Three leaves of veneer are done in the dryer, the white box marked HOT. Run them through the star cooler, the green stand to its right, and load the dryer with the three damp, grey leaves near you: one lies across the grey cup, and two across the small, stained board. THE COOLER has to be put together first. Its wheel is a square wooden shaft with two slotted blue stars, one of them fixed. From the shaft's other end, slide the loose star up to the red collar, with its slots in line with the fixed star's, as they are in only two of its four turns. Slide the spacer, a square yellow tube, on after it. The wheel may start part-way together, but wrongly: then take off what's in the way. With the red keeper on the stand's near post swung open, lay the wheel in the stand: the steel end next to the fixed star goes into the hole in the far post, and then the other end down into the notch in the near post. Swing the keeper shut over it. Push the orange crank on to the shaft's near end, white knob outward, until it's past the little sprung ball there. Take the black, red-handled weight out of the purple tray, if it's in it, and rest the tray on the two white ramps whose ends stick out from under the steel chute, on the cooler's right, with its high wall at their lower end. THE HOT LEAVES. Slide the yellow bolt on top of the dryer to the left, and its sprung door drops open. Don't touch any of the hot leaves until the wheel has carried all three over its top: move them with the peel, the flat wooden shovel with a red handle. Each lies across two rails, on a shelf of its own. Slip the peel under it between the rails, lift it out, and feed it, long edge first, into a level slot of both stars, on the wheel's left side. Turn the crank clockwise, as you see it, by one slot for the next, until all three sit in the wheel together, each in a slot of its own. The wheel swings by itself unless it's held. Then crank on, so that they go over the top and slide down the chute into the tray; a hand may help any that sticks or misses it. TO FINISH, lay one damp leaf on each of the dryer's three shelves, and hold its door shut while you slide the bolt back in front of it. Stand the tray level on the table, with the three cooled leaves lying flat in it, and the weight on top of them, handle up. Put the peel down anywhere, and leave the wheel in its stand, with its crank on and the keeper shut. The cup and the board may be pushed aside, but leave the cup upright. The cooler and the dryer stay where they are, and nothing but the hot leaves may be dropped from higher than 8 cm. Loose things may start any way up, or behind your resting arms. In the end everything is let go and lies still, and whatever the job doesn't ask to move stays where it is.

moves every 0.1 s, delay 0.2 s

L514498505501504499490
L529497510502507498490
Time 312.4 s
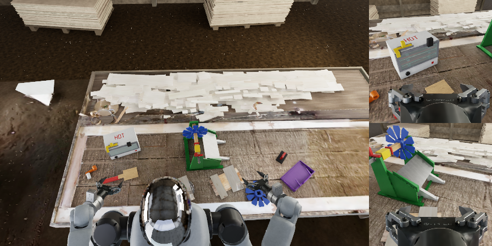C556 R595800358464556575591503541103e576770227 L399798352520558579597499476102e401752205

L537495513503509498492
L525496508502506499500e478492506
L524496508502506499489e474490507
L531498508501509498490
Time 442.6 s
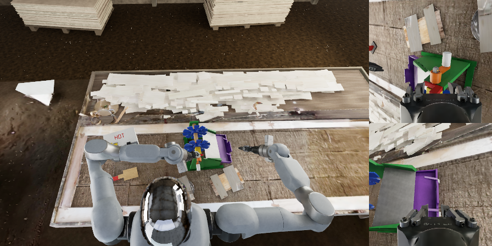C556 R591807403459579547590542507028e627714286 L515789379546583531415551488052e393720355

L469498490497492499500e474509483
L466504491496490499500e473514480
L465510488494490499500
L477506492496493499500
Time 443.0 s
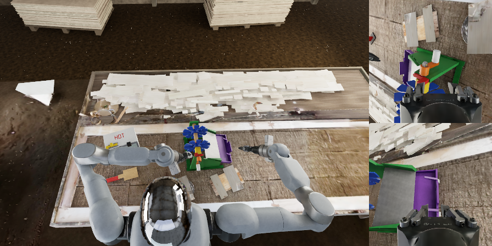C556 R591807403459579547590542507028e627714286 L504785376544584533417552479052e384719350

L476507493496493499500
L470508492495491499500
L464510491495489499500
L476506492496492499500e482513479
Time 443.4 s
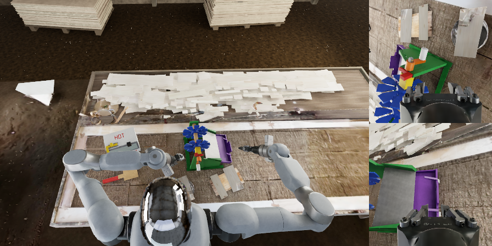C556 R591807403459579547590542507028e627714286 L491788372540586532422551464052e373723342

L476507492496492499500e482514477
L470508492495490498500
L464509490495489499500
L476506493497493499500
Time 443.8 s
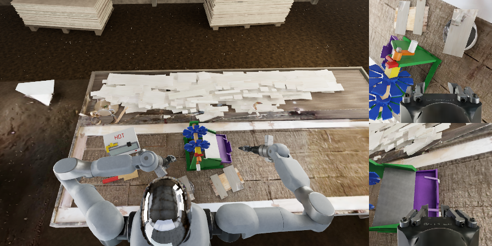C556 R591807403459579547590542507028e627714286 L480791370538587532428549451052e365726333

L477506493496493499500
L470508492495491499500
L464509492495489499500e480504463
L476507493496492499500e487506473
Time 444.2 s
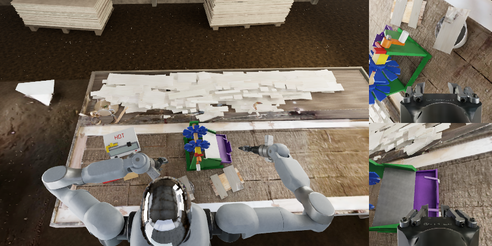C556 R591807403459579547590542507028e627714286 L468793367535588532436547440052e357726322

L476507492496492499500
L469507492495490499500
L463509491495489499500
L476507494497493499500
